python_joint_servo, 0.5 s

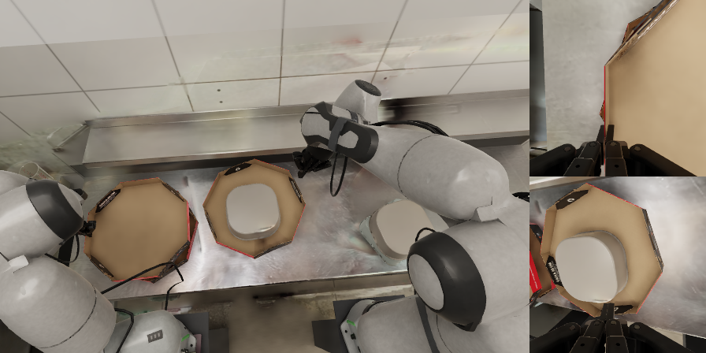R joints 10 -1 1 -135 29 125 -8, 444 -140 314, -16 37 -91, -6 -93 -37, 1. L joints 16 23 19 -140 -23 159 52, 365 602 124, -2 -3 -100, 5 -100 3, 4. Camera 28 1 1213, 42 -3 -91, -8 -100 -1
right.servo_j([0.169, -0.010, 0.017, -2.363, 0.511, 2.188, -0.132])
right.gripper.move(0.001)
left.servo_j([0.283, 0.409, 0.335, -2.445, -0.399, 2.772, 0.904])
left.gripper.move(0.004)

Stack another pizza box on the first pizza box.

right.gripper.move(0.000)
left.servo_j([0.388, 0.529, 0.220, -2.389, -0.501, 2.847, 0.994])
left.gripper.move(0.000)
